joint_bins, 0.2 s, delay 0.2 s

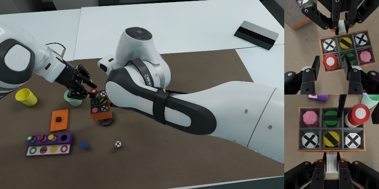R joints 35 12 5 -98 17 121 -60, 466 86 227, -5 35 -94, 100 8 -2, 19. L joints -16 -7 -3 -114 -33 109 91, 497 158 278, -6 -51 -86, -100 10 2, 45. Camera 145 -5 810, 51 -5 -86, -10 -99 0

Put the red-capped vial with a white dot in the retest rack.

128 128 128 128 128 128 128 0 128 129 128 129 128 127 128 119
